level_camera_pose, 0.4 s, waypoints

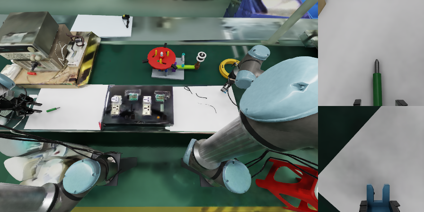R 440 701 414, 0 100 1, -72 0 -70, 29. L -742 689 268, 36 92 13, 34 0 -94, 44. Camera 753, 0 93 38, 100 0 0
R610675354500600501428500430029 L314672317536592513534500406044

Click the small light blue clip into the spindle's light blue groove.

R582649374499600501409500459000
